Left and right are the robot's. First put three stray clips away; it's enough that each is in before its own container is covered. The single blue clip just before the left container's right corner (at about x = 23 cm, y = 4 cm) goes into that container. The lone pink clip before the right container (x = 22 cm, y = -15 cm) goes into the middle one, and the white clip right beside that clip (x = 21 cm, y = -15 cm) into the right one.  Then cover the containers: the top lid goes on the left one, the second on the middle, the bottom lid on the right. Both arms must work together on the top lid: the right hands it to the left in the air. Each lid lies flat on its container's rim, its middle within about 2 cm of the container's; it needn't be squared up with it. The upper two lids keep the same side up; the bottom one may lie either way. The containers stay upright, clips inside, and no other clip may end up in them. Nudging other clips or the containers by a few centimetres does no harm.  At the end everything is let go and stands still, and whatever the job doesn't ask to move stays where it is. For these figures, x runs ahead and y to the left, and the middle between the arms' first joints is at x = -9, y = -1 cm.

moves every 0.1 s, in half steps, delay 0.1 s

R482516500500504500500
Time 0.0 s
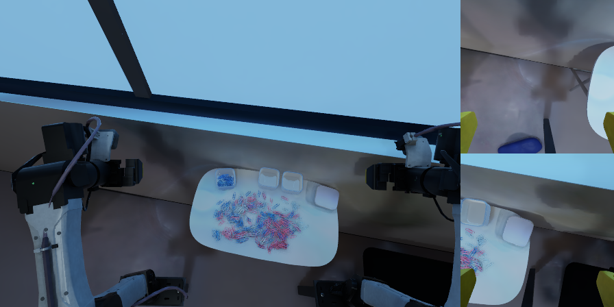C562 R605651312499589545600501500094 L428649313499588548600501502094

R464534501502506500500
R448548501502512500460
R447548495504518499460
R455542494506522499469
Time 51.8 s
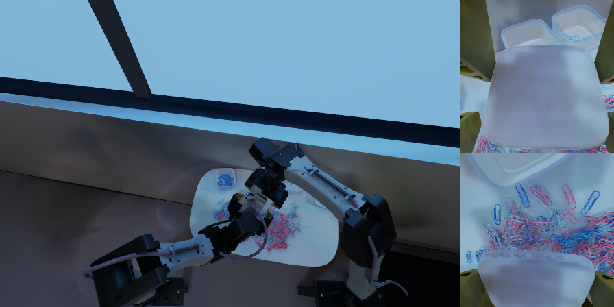C562 R528705314485598489582507444079 L524706308547552571583502445086

L514476514505502495494
L507488509504502497494
L503492506502500498494
L503494506502500500494
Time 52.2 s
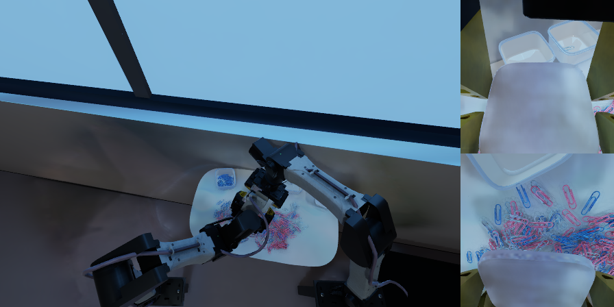C562 R528705314485598490582507443079 L525704310548550571583501444079

L503494506502498500495
L501494504502498500495
L501494504502498500507
L501494504
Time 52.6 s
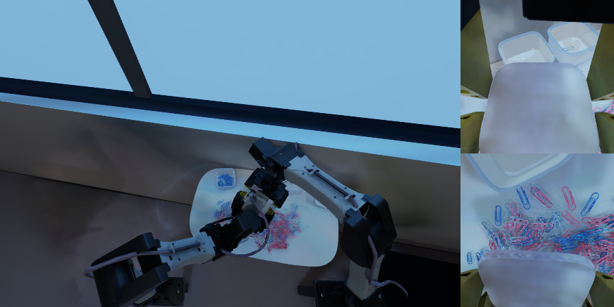C562 R528705314485598490582507443079 L526704310548550571583501444079

R499502496 L501494504
L500494502
R501502496 L501494504
R501502496 L500494502
R501502496 L500494502
R501502496 L500494502
R501502496 L500494502
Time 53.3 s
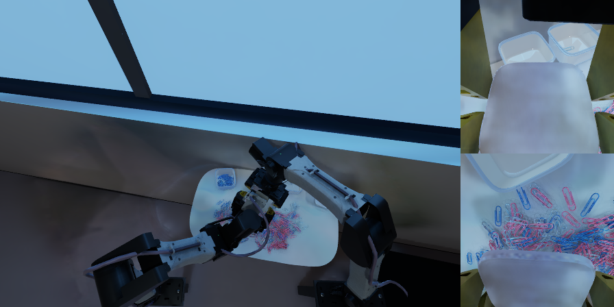C562 R528705314485598490582507444079 L526704310548551572583501444079

R501502496 L500494502
R501502496 L500494502
R501502496 L500496502
R501502496 L500496502
R501500496498500500515 L500496502
R501500496498500498515 L500496502
R502496500500502498509
R501492504 L497516490494504501500
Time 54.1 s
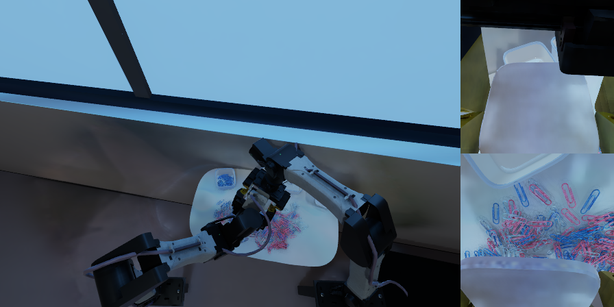C562 R528706313484598489582507443093 L526701312547548574584502446079

R508482511 L496516488494504501500
R515470520 L496516488494504501500
R522444531 L497516490494504501500
R526424543508500501500 L493514493
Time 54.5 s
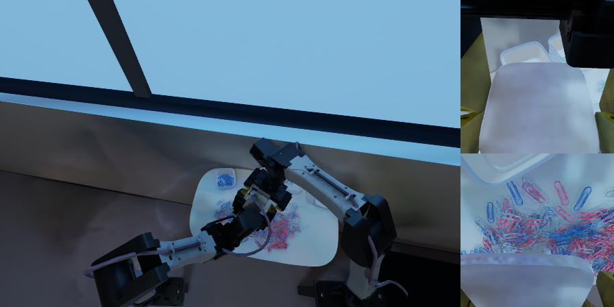C562 R530703312486598485582503443094 L527701311549548573583500444079

R522436545510500503500 L489516495
R546462542516500498500 L482516500497496504500
R569482531520498495500 L478516503497492504500
R590484524521496491500 L479510507498490502500
